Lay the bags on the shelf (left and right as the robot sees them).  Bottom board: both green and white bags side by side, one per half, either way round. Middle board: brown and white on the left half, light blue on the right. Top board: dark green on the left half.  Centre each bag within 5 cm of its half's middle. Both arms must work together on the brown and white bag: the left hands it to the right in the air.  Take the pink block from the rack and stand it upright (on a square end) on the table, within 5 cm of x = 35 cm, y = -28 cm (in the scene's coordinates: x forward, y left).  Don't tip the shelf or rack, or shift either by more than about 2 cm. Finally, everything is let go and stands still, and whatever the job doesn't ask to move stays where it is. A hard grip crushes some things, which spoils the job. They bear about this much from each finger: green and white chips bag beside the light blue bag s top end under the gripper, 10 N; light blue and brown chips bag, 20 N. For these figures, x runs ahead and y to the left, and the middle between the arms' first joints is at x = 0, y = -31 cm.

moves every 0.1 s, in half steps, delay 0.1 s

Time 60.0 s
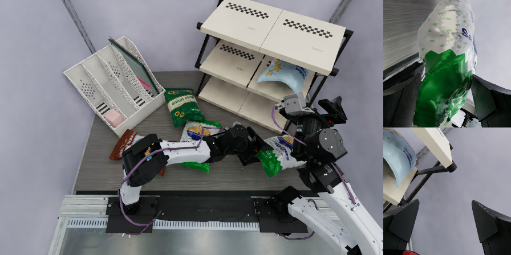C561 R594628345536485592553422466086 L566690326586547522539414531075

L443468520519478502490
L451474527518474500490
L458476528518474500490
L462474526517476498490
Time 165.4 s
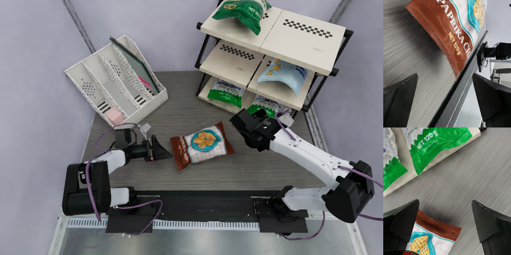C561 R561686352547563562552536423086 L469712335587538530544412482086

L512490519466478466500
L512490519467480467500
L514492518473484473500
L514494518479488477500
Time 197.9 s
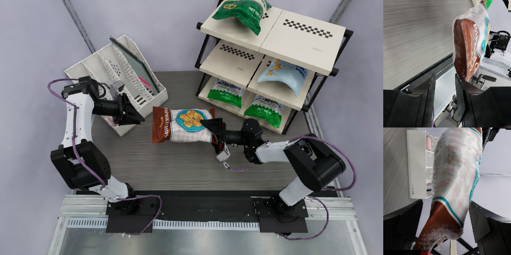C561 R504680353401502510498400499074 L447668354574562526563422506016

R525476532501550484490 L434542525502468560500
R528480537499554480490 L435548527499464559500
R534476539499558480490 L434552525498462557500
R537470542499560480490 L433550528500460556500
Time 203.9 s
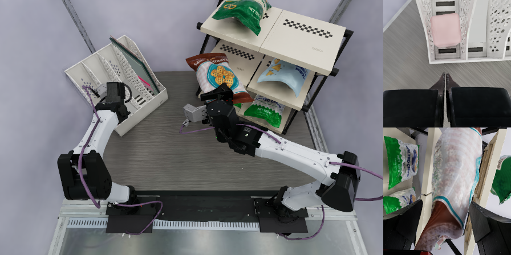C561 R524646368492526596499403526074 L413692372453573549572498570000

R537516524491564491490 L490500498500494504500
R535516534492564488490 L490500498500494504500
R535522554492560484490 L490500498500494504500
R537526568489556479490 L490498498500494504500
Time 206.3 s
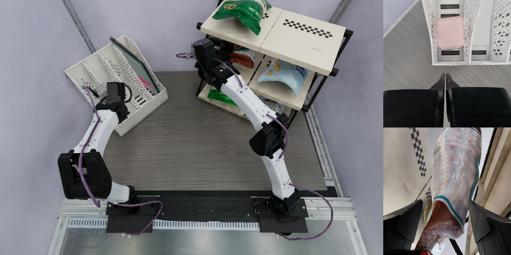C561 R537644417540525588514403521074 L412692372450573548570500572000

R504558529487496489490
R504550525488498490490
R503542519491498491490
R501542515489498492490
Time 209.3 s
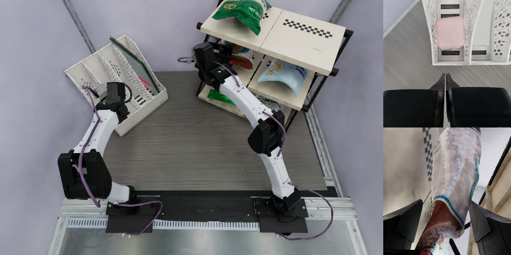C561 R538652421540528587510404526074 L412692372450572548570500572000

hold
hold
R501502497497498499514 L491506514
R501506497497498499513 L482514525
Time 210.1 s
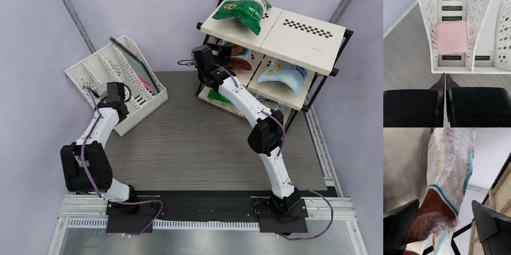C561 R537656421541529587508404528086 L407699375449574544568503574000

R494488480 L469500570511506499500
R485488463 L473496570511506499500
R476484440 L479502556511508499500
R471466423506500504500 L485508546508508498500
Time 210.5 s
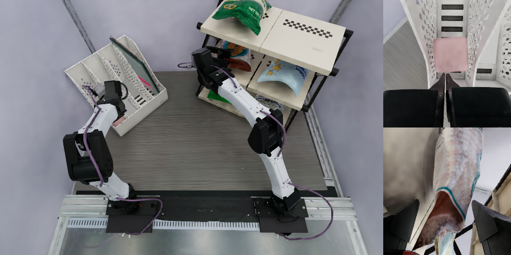C561 R537659420541530586506405531086 L403702382448573545567502574000

R460458404508500507500 L487510536506508499500
R458460396508502507500 L489514531505506497500
R475464416508504507500 L492514524503506496500
R486472412505506504500 L494512519501506497500
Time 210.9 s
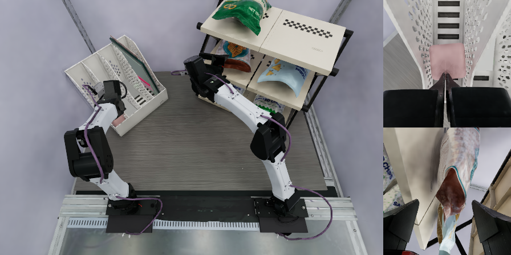C561 R529657410538530588506405529086 L402703385448571547568501574000

R497480407501508502500 L497512513498506496500
R498482404499508498500 L499510512498506496500
R515490398493504495500 L498510510498506496500
R537500398486500491500 L498510510498506496500
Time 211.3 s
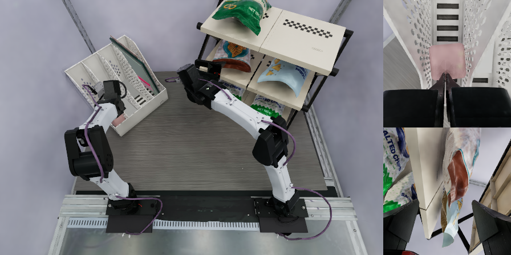C561 R525657398537531588507405530086 L402703385448570548568500574000

R560508402480500488500 L498510510498506496500
R570506408481498489500 L498510510498506496500
R564510411479496490500 L498510510497506495500
R561520413475492490500 L499510507498506496500
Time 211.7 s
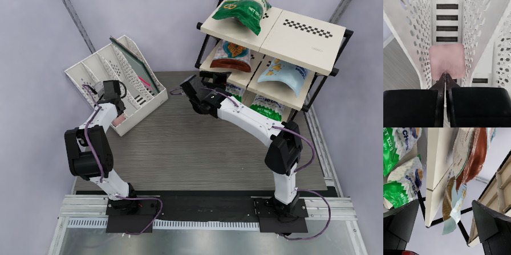C561 R533659388539535585500408538086 L401703386448570548568500573000

R555526415473490491500 L501508506
R555532415471490492500 L502508504
R556536417470490491500 L502508504
R556536417470488491500 L503508501
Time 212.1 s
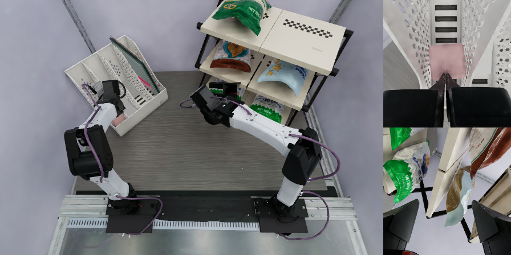C561 R542663377539543582494413549086 L401703386449570549569500572000

R558538416470488491500 L503508501
R558538416470488491500 L503508501
R558536416469488489500 L503508501
R555536420471486488500 L501508502
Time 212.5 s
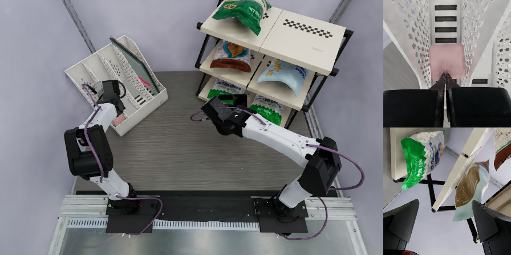C561 R552668365537552577489420559086 L401703386449570549569500572000

R551538424471486488500 L501508502
R540532437476488488500 L501508502
R533526447478490489500 L501506502
R530524453480490488500 L502506499
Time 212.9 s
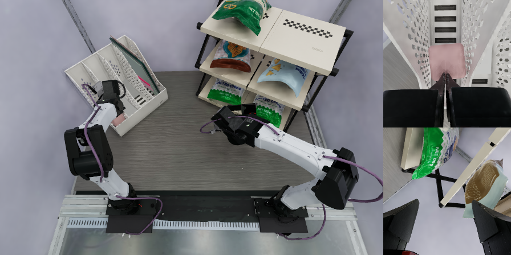C561 R559672357535557574485425565086 L401703387449570549569500572000

R528524454480492488500 L502506499
R527520457483492489500 L502506499
R523516461484492490500 L502506499
R522518464484492490500 L500506500
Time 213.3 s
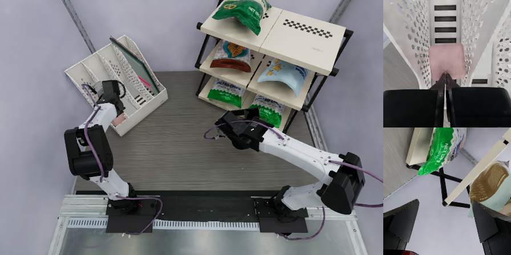C561 R561674354535560572482429568086 L401703387449570550569500572000

R521516467486494489500 L500506500
R521516467486494491500 L500506500
R521516467486494489500 L500506500
R518514470486494491500 L502506499
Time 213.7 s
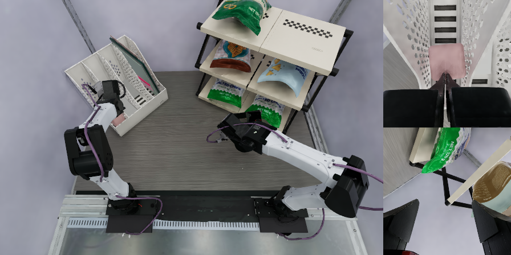C561 R563676352534562571480431569086 L401703387449570549569500572000

R514510475489494492500 L501506497
R511510478489494492500 L501506497
R510510479491496491500 L501506497
R508508480491496491500 L501506497
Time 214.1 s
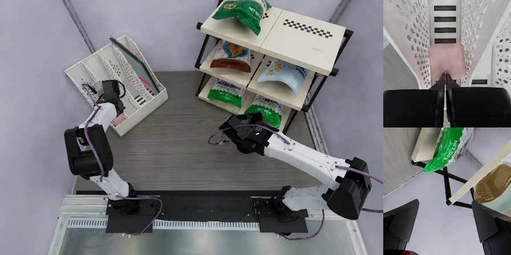C561 R564676351534562571480432570086 L401704387449570549569500572000

R511508481491496491500 L501506497
R511508481491496491500 L501506497
R511508481491496491500 L501504497
R511508481492498493500 L501504497
R511508481492498493500 L501504497
R511508481492496493500 L501504497
R511508481491496491500 L501504497
R511508481491496491500 L501504497
R511508481492498493500 L503504496
R511506481492498493500 L503504496
R511508481492498493500 L503504496
R511506481492496493500 L503508496
R511506481492496493500 L501510497
R511508481492496493500 L501510497
R511508481492498493500 L503510496
R509508482492498493500 L503510496
R509508482492498493500 L503510496
R509508482492498493500 L503510496
R509508482492496493500 L501510497
R509508482491498491500 L501510497
R509508482492498493500 L503510496
R509508482492498493500 L503510496
R509508482492496493500 L503510496
R509508482492498493500 L503510496
R509508482492498493500 L503510496
R509508482492498493500 L503510496
R509508482492496493500 L503510496
R509508482492496493500 L503510496
R508506485492498493500 L503510496
R509506486493498495500 L503510496
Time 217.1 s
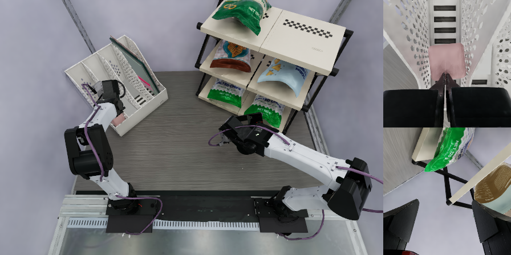C561 R564676350534562570478433570086 L401704387449571549569499572000

R507504487493498495500 L503510496
R507504487494498496500 L503510496
R507504487495498496500 L503510496
R507504487495498496500 L503510496
R507504487495498496500 L502510495
R507504487495498496500 L501508497
R507504487495498496500 L503510496
R507504487495498496500 L503510496
R506502490495498496500 L503508496
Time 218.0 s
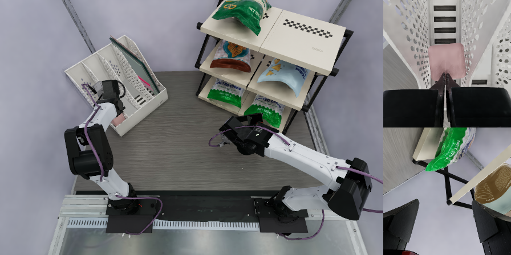C561 R564676350534563570477433571086 L401704387449571549569499572000

R505502493 L503510496
R503502496 L503510496
L503510496
L503512496
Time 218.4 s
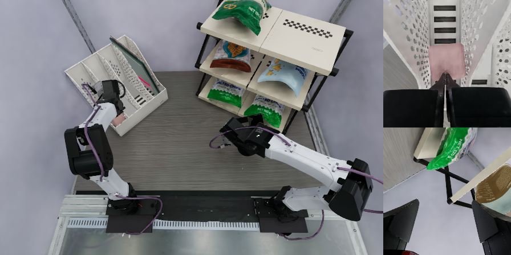C561 R565677349535563569476435572086 L401704387449570550569499572000

L503516496
L502516495
L502516495
L502516495
L501516493
L503516492
L503516492
L503516492
L503516492
L503514492
L503514492
L503516492
L503516492
L503516492
L503516492
L503516492
L504504495
L506492499
L506486499
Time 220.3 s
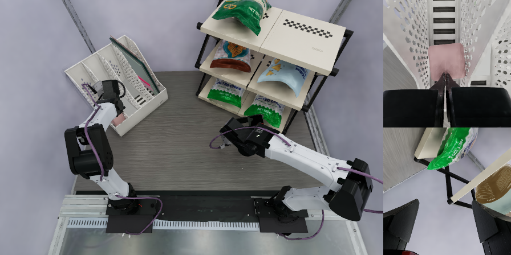C561 R565677348535564569476435572086 L401704388449570550569499572000

L504480498
L501480502
L495478507
L489480513
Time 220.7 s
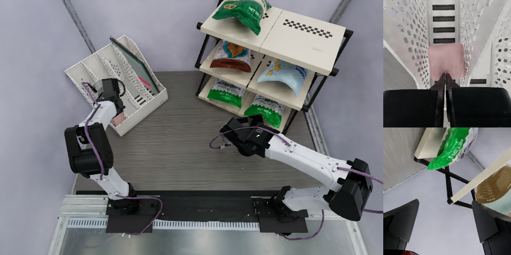C561 R565677348535564569476435572086 L401704388450572548570500572000

L482480518
L484488517
L485494514
L489496510
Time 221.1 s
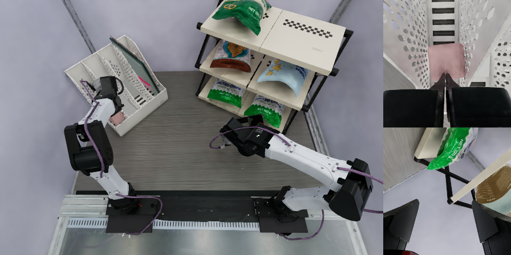C561 R565677348535564569476435572086 L400703390451573548570500572000

L491500509
L491506509
L493506508
L494510505
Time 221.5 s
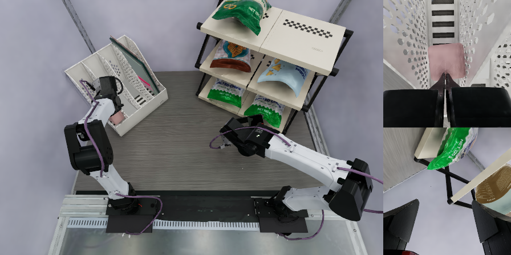C561 R565677348535564569476435572086 L399704390451572549570500571000

L496516502
L498514501
L499514498
L498514496
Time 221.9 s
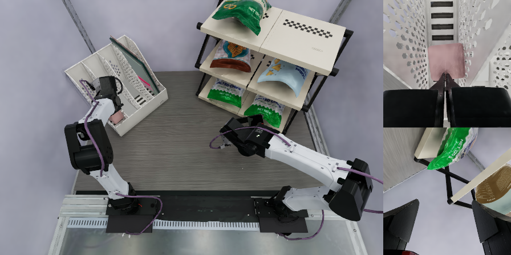C561 R565677348535564569476435572086 L398704391450571549570499571000

L498514496
L500514496
L500514496
L499514494
L499514494
L499514494
L499514494
L499514494
L499514494
L501514493
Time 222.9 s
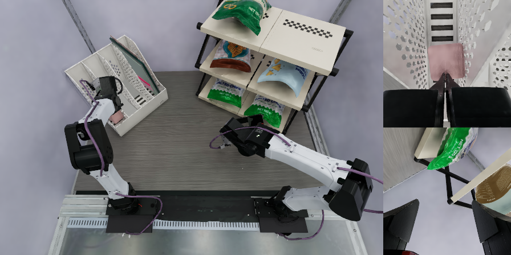C561 R565677348535564569476435572086 L398704392450571550570499571000

L501514493
L501514493
L501502493495500498500
L501488493
L501474493
L501462493
L499454494
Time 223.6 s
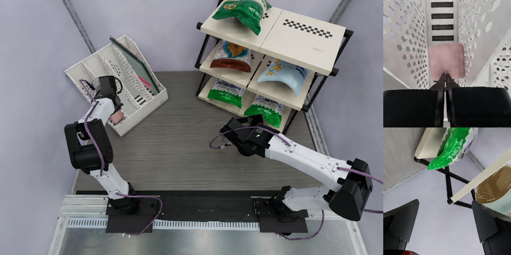C561 R565677348535564569476435572086 L398704391451572549570500571000

L501448497
L498450501
L496452505508498503500
L495454507509498504500
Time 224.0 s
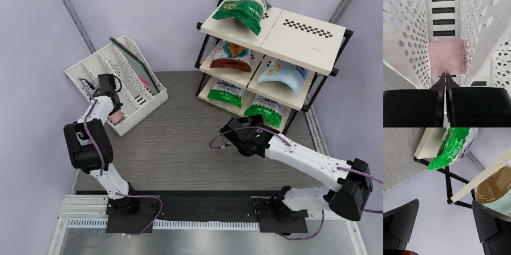C561 R565677348535564569476435572086 L399703390453575546571502571000

L494452510511498503500
L494452510512498505500
L495452512512498505500
L493452513512496505500
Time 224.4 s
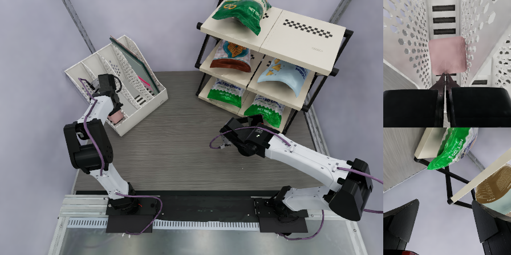C561 R565677348535564569476435572086 L399703389453576545571502570000

L493452513512496505500
L493452513512496505500
L493450513512498505500
L493450513512498505500
L493454513512498505500
L493460508512498505500
L495460507510498506500
